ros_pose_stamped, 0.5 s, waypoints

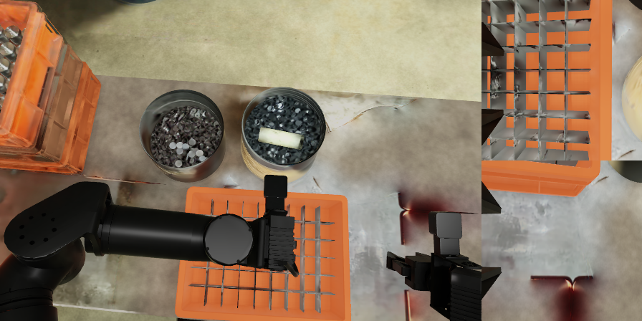R 282 -343 177, 26 0 -97, 0 -100 0, 57. L 305 -39 169, 0 0 -100, -3 -100 0, 57. Camera 279 23 960, 27 1 -96, 3 -100 0
right_pose: {position: {x: 0.2815, y: -0.3429, z: 0.1774}, orientation: {x: -0.991, y: -0.001, z: -0.131, w: 0.002}}
right_gripper: {position: 0.0568}
left_pose: {position: {x: 0.3046, y: -0.0387, z: 0.1691}, orientation: {x: 1.000, y: -0.017, z: -0.001, w: 0.001}}
left_gripper: {position: 0.0572}

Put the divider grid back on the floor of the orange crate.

finished: true
